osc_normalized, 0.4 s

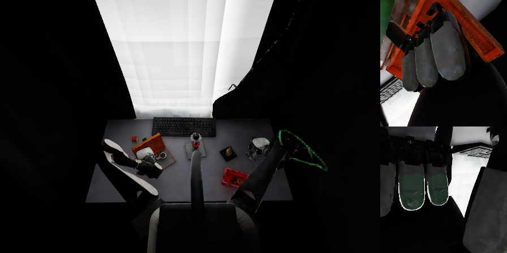R 392 -368 32, 3 67 -74, -100 4 -1, 48, tips 36 106 77, 40 35 87, 18 74 8, 34 71 -5, 48 69 -18. L 316 273 17, 25 -33 -91, 79 62 0, 17, tips 30 -91 87, 32 -50 93, 16 -73 20, 28 -76 2, 48 -71 -4. Camera -169 15 1170, 55 1 -83, 2 -100 0

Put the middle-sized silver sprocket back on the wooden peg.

[-0.005, -0.008, -0.100, 0.000, 0.000, 0.000, 0.02, 0.000, 0.000, 0.000, 0.000, 0.000, 0.000, 0.000, 0.000, 0.000, 0.000, 0.000, 0.000, 0.000, 0.000, 0.000, 0.002, 0.002, 0.021, 0.003, 0.001, 0.006, 0.30, -0.002, -0.021, 0.005, 0.000, 0.013, 0.005, 0.000, 0.000, 0.000, 0.000, 0.000, 0.000, 0.000, 0.000, 0.000]
